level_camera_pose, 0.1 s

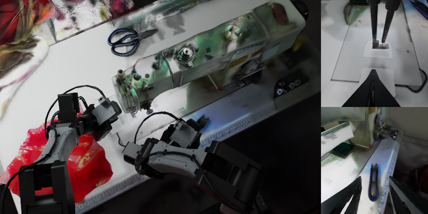R 90 957 286, 54 47 69, 79 -1 -61, 54. L -151 1039 353, 61 69 39, 53 0 -85, 0. Camera 1053, 0 93 35, 100 0 0
R522739322554547569579499439054 L462760338561569539553500415000

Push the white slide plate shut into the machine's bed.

L460755336560571537554498416000
